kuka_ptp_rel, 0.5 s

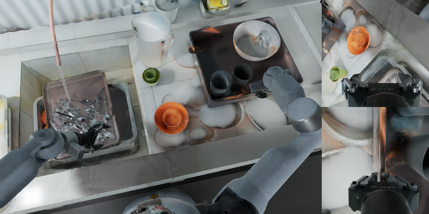R joints -134 -32 44 61 28 8 -36, 481 -682 78, 21 -16 -96, 97 -7 22, 15. L joints 117 25 -68 -120 -19 -6 40, 408 119 249, 19 -54 -82, -62 58 -53, 90. Camera 75 -30 1253, 37 -10 -92, -27 -96 0

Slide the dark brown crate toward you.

R: PTP_REL {A1 15.43, A2 10.85, A3 -7.38, A4 12.56, A5 -11.10, A6 -4.71, A7 -0.86}
R: GRIP(0.0)
L: GRIP(90.5)
